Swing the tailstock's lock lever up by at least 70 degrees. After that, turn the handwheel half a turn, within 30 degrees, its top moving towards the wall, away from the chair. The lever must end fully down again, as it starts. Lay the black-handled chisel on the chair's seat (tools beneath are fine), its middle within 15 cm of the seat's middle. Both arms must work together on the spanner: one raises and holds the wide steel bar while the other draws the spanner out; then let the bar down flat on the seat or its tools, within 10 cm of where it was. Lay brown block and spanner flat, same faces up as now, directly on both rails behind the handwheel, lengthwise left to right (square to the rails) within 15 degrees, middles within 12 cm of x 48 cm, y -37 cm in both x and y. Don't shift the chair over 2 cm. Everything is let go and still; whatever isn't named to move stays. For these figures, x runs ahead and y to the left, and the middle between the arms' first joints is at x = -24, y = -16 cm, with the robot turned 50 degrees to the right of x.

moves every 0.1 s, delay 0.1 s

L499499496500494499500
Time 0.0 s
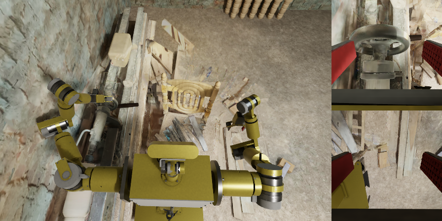C558 R619788393502600498600498495084e628758348 L407723413501583556600499499085e369713371

R503499500 L501496493501489497500
R503499500 L500493484500478496500
R502499500 L498491476499467494500e507462509
L499490473500463493500e493445502
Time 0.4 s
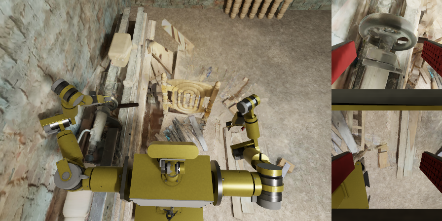C558 R619788393502600498600498495084e628758348 L405723407490585552596494528084e372709373

L493490470499459494500
L492489468499457494500e501446498
L494489468500458494500e503453497
L494491469501459494496
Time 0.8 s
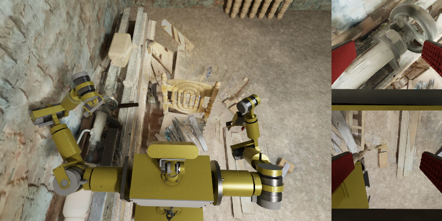C558 R619788393502600498600498495084e628758348 L401720393470588538560487579084e371689373

L494494470502461495500
L495498471505461496491
L494499472506462497494
L493502472508462499490e499487496
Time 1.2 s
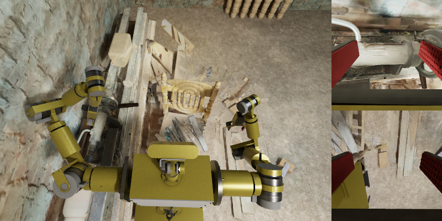C558 R619788393502600498600498495084e628758348 L398719379458589517493479597075e372679372

L493504471509462500493e498490497
L492505472511462502486
L491507473512462504490
L491508473512463505485
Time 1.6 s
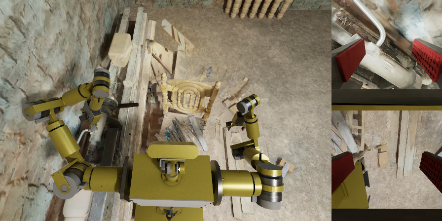C558 R619788393502600498600498495084e628758348 L394721366449586502440463570059e371676370

L491509472512462505491
L492508475511467504487e494505498
L493507479510472504494e495513501
L496506486506482502493
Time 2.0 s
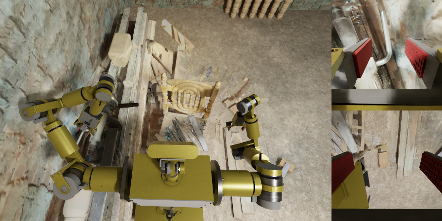C558 R619788393502600498600498495084e628758348 L389725356445583489417449523042e368677369

L498504492503490501500
L500502496502495500500e502507503
L502500499e504507504
L503501500
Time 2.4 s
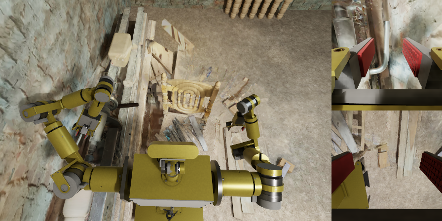C558 R619788393502600498600498495084e628758348 L388726354446583486416447514040e367679369

L502500500
L502500500
L502500500
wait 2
L497507499
L493513498
L489520496e493527501
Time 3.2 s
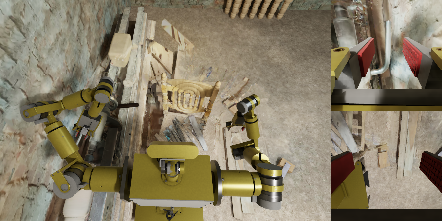C558 R619788393502600498600498495084e628758348 L387728354446583486416447514040e366683370

L486524495e491534501
L487524496
L488520496
L491515497
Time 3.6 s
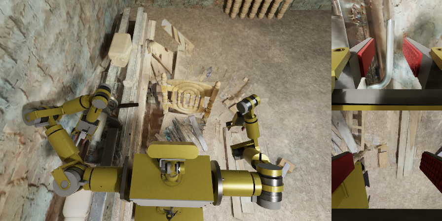C558 R619788393502600498600498495084e628758348 L382737352446583486416448514040e362693369

L493512498
L496506499500500500495e499511500
L499502499500500500495e502507502
L500501499500500500492
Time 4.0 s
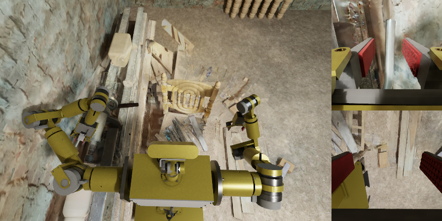C558 R619788393502600498600498495084e628758348 L380741352446583486416448514035e359697368

L500500500500500500492
L500500500500500500492
L500500500500500500492
L500500500500500500492
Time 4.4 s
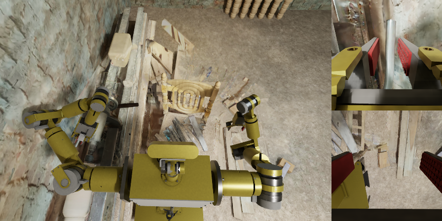C558 R619788393502600498600498495084e628758348 L380741352446583486416448514025e359697368

L500500500500500500492
L500500500500500500492
L500500500500500500493
L500500500500500500493
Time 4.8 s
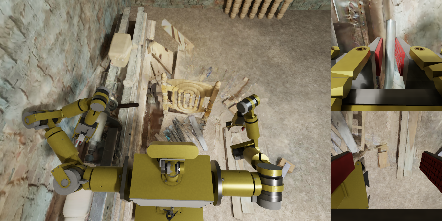C558 R619788393502600498600498495084e628758348 L379740352446583486416447514012e359697368

L500500500500500500495
L500500500500500500495
L500500500500500500495
L500500500500500500506
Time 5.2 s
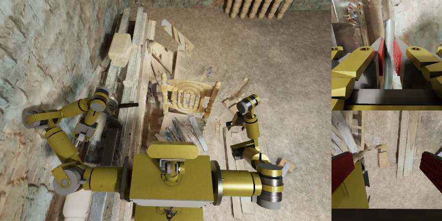C558 R619788393502600498600498495084e628758348 L379740352446583486416447514011e359697368

hold
hold
hold
L502494500500503500500
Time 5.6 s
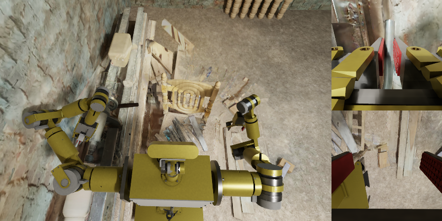C558 R619788393502600498600498495084e628758348 L379740352446583486416447514011e360697368

L504488501499505500500
L506484503499507499500
L506482505499509499500
L506483507500509499500
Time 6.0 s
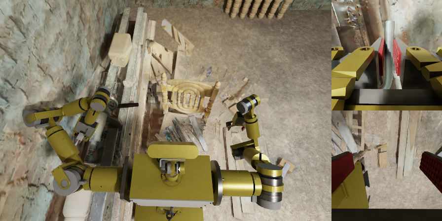C558 R619788393502600498600498495084e628758348 L381735352445583490418449525011e363693369

L506484509501508499500
L506485511498513499500
L506486513495518499500
L505488513495520500500
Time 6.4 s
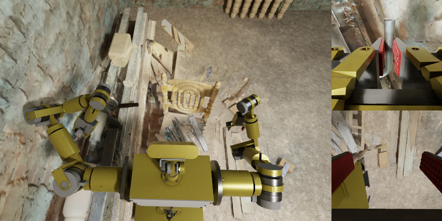C558 R619788393502600498600498495084e628758348 L384729356446584497422451539011e366688371

L504491513494521500500
L503493511493521501500
L502495509493520501500
L502497508492520501500
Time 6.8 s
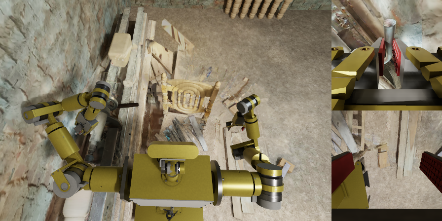C558 R619788393502600498600498495084e628758348 L386725361446584506440457568011e368682370

L501497507491520502500
L501498506491520502500
L501499506491520502500
L500499505490520503500
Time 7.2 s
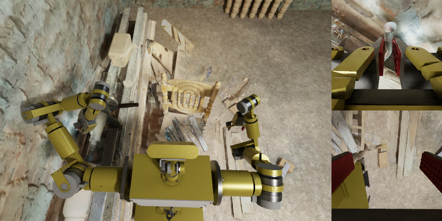C558 R619788393502600498600498495084e628758348 L386724363447584510461465585011e368681370

L500499504490520503500
L500499504492517502500
L500499503493514502500
L500499501496508501500e497494497
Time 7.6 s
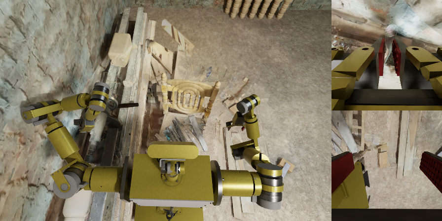C558 R619788393502600498600498495084e628758348 L386724365447583514490477597011e368680370

Le497495497
hold
hold
hold
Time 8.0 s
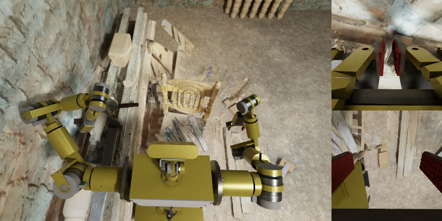C558 R619788393502600498600498495084e628758348 L386724365447583514492478597011e368679370

L500500500500501500530
L500500500500501500530
L500500500500500500523
L500500500500500500506
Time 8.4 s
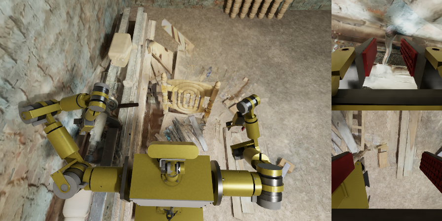C558 R619788393502600498600498495084e628758348 L386724365447583515492478597039e368679370

hold
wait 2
L505493499
L510485498
L520472500
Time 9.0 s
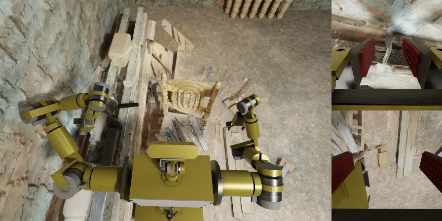C558 R619788393502600498600498495084e628758348 L388721365447583515492478597039e371675370

L529464502499501501500e528462499
L533478523497503501500e530478504
L533494543496503501500
L533505550495503501500
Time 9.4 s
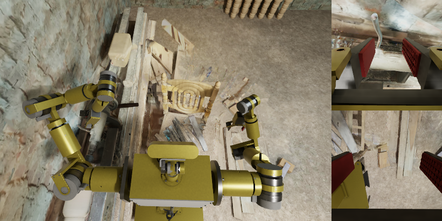C558 R619788393502600498600498495084e628758348 L401711374447584514496481598039e382668371

L533508553495503501500
L531513553495502503500
L529516552495501504500e545522516
L528522549494500505500
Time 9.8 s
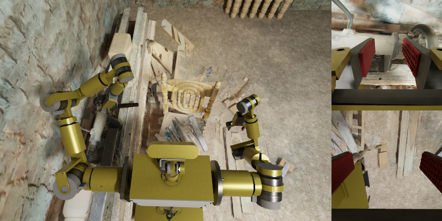C558 R619788393502600498600498495084e628758348 L415716397444582510501489599039e398672376

L529528549493499506500
L525526544494499506506
L522524538495499505506
L516516525497499503506
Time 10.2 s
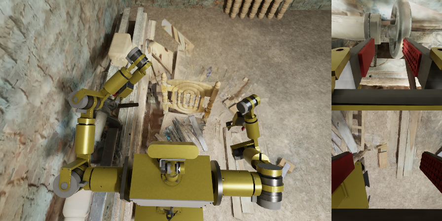C558 R619788393502600498600498495084e628758348 L426726417437578503501498600042e418681379

L510510514498499502500
L504504507
hold
hold
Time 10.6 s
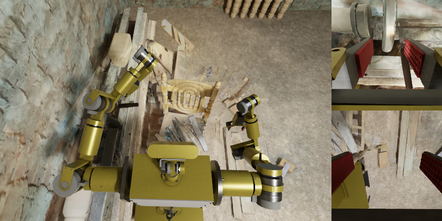C558 R619788393502600498600498495084e628758348 L428728420436577500500500600044e427685378

hold
L495506500
L491512501
L485519501
L482523501
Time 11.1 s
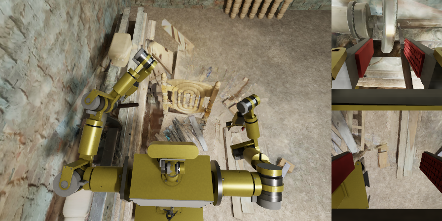C558 R619788393502600498600498495084e628758348 L425733420435576501501499600044e424689379

L482521500e481529505
L485518500e486529503
L490517499
L491512499
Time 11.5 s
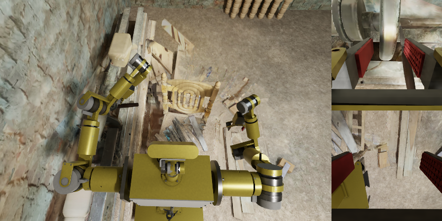C558 R619788393502600498600498495084e628758348 L419741421435576501501500600044e418697381

L495506500500500500495
L498502500500500500495e500506500
L500500500500500500495
L501501500500500500492
